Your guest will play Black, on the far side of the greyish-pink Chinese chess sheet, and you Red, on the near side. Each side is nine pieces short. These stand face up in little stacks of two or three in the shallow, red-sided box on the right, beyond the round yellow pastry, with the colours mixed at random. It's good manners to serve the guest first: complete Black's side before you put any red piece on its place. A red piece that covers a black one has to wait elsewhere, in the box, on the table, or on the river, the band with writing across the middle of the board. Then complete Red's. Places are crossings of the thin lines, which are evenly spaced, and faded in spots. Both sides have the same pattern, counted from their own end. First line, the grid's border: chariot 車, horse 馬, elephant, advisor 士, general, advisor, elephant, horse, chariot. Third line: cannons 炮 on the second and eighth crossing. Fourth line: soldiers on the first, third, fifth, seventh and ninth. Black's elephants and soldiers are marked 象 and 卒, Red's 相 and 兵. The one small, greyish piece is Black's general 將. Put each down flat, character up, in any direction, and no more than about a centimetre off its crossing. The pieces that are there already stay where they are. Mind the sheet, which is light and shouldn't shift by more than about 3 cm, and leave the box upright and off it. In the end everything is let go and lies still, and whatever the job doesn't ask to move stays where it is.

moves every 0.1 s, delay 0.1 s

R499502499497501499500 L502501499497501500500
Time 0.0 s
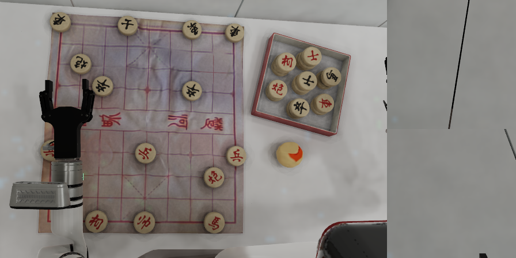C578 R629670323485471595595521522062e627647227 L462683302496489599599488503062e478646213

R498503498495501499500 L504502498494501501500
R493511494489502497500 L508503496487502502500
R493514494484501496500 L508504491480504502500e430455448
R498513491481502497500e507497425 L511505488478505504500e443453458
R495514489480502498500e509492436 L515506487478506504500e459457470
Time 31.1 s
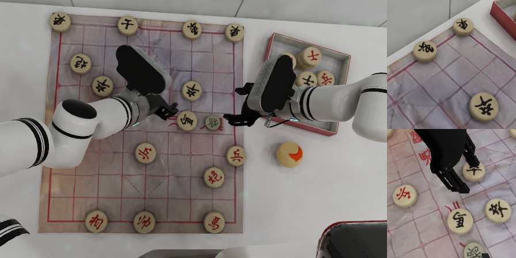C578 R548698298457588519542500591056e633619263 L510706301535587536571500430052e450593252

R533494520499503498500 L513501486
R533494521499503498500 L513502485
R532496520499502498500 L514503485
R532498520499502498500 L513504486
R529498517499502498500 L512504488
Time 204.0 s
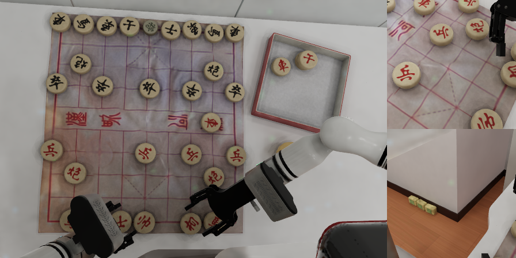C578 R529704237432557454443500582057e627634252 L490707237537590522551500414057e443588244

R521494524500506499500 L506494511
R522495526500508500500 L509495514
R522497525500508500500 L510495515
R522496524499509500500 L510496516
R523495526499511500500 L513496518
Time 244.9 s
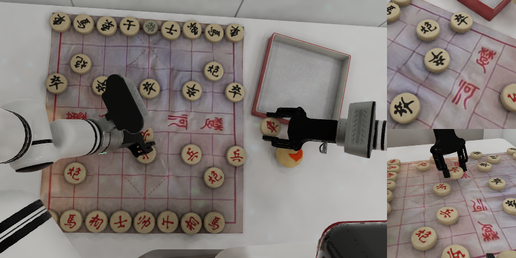C578 R565702284419557514517500599045e658614248 L499705281538591518544500410045e460578261

R488501465501487500500 L480500494
R488502465500487500500 L481501493
R487503464500487500500 L482502494
R486502464500486500500e495510498 L483502494
R487503464500486500500e495512497 L483503494
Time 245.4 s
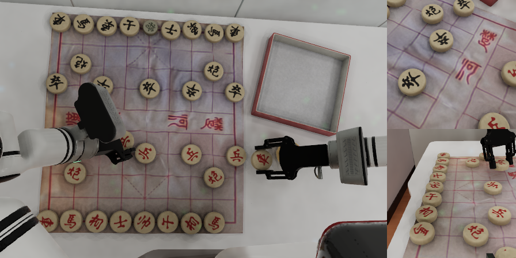C578 R560703266418558495494500600045e656614250 L489706277538591518544500410045e456579258

R488505463501486501500 L483503494
R487504462499486501500 L484504494
R488503468500487500500 L486504495
R488504469500486500500 L487505494
R488506466500484501500e485515503 L487506494
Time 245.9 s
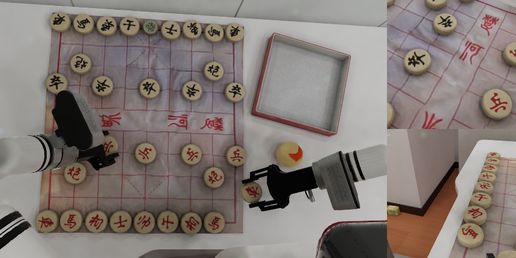C578 R555705248422558476470500595045e652618251 L480708275538591519544500410045e454581256

R490504475500488501500e490515497 L491506495
R492505478500491501500 L495508496
R493507478500491500500 L497509497
R493506480500492500500 L498508497
R494508488500495501500e493516491 L500507498
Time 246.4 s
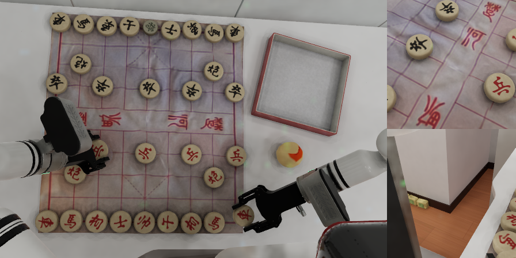C578 R551708236428558461452500588045e646623252 L476711273537591519544500410045e452585255

R497511492e495518486 L502507499
R497511491 L502507499
R497507493499499500500 L502506499
R497505497 L501505500
R498506498e496510491 L502505500
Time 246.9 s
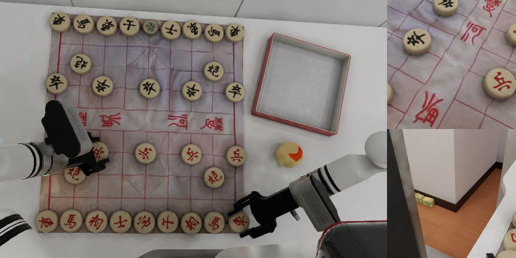C578 R550713233429558459449500586045e643629249 L475714272538591518544500410045e452588255

R499506498e496511489 L502505500
R499507496 L502505500
R498505497 L501504500
R497502499 L502502500
R498501499
